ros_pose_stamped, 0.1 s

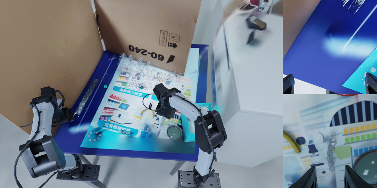R 319 -129 79, 12 -3 -99, -37 -93 -2, 34. L 219 413 129, 11 7 -99, 42 -91 -2, 84. Camera -154 -13 972, 57 2 -82, 6 -100 1
right_pose: {position: {x: 0.3192, y: -0.1294, z: 0.0788}, orientation: {x: 0.980, y: -0.188, z: 0.061, w: 0.004}}
right_gripper: {position: 0.0341}
left_pose: {position: {x: 0.2195, y: 0.4128, z: 0.1290}, orientation: {x: -0.975, y: -0.211, z: -0.063, w: 0.024}}
left_gripper: {position: 0.0837}

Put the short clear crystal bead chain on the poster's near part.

right_pose: {position: {x: 0.3140, y: -0.1314, z: 0.0718}, orientation: {x: 0.980, y: -0.194, z: 0.048, w: 0.013}}
left_pose: {position: {x: 0.2251, y: 0.4118, z: 0.1348}, orientation: {x: -0.975, y: -0.208, z: -0.075, w: 0.017}}
left_gripper: {position: 0.0844}
